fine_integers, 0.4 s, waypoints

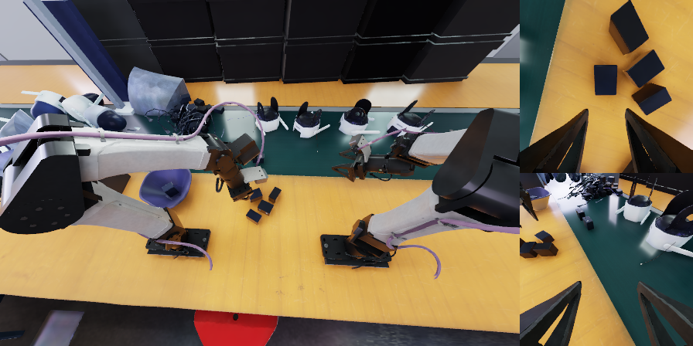R 279 -267 115, 45 73 -51, 85 -52 0, 72. L 162 77 73, 4 -19 -98, -91 -42 4, 48. Camera -93 -5 594, 54 5 -84, 5 -100 -3
27903,-26660,11513,-20758,-11582,-11758,7236,16243,7739,7343,25280,-16073,2121,4785

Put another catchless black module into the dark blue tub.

27882,-26640,11520,-20753,-11586,-11732,7274,17400,5368,7565,25216,-16189,3043,4876
